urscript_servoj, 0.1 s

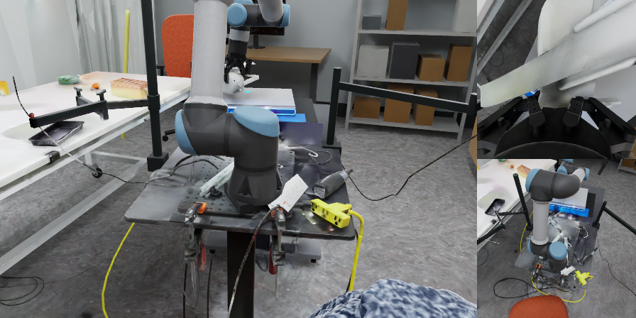R joints -209 -69 89 -107 -83 -38, 612 -148 188, 1 14 -99, 17 -98 -13, 51. Camera -928 379 534, 87 -31 -39, -34 -94 0
servoj([-3.6422, -1.1988, 1.5477, -1.8596, -1.4504, -0.6703])
rq_move(101)

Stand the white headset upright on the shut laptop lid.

servoj([-3.6424, -1.1887, 1.5669, -1.8891, -1.4500, -0.6707])
rq_move(221)
